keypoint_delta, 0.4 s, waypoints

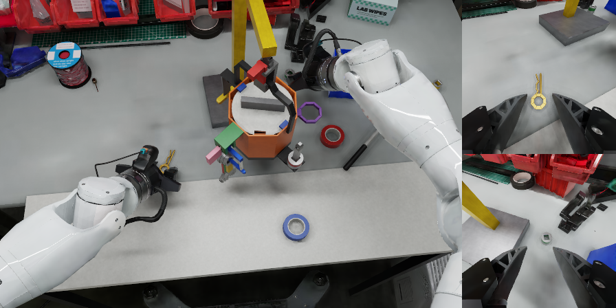R 166 822 624, -34 77 54, 86 2 51, 42. L -159 889 398, 21 76 62, 95 0 -32, 42. Camera 899, 0 90 44, 100 0 0

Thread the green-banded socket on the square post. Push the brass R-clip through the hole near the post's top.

R491505516507503506520503501 L498505497499502498499502498
